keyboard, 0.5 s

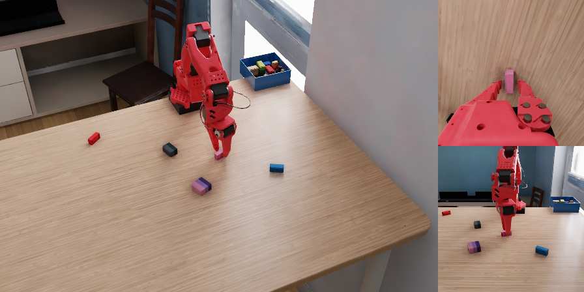R 5 835 979, 0 100 0, 66 0 -75, 22. Camera 857, 0 64 77, 100 0 0

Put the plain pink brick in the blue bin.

> f1 x22
